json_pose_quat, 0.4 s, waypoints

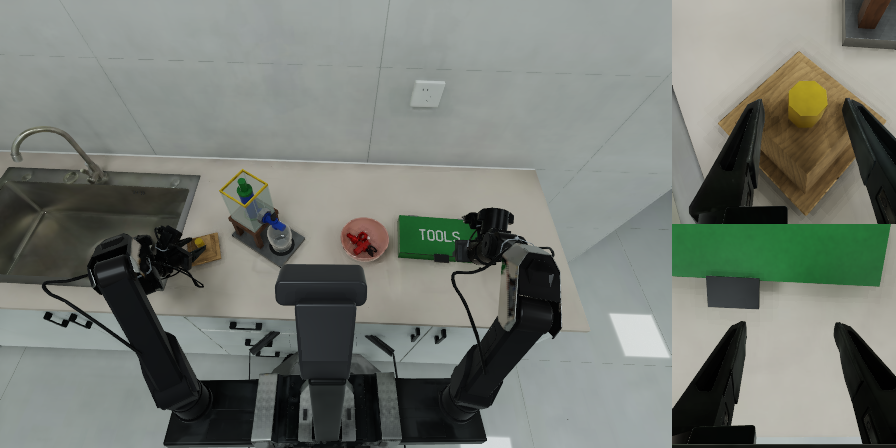R 342 -387 111, 39 -2 -92, -3 -100 1, 50. L 393 401 64, 76 -41 -50, -47 -88 0, 49. Camera -95 -14 981, 52 -1 -85, 0 -100 1
{"right": {"position": [0.342, -0.387, 0.111], "rotation": [0.006, 0.979, -0.016, 0.201], "gripper": 0.050}, "left": {"position": [0.393, 0.401, 0.064], "rotation": [0.120, 0.840, -0.212, 0.485], "gripper": 0.049}}

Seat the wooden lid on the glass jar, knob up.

{"right": {"position": [0.342, -0.388, 0.110], "rotation": [0.005, 0.980, -0.019, 0.199]}, "left": {"position": [0.403, 0.395, 0.054], "rotation": [0.117, 0.842, -0.205, 0.486], "gripper": 0.050}}
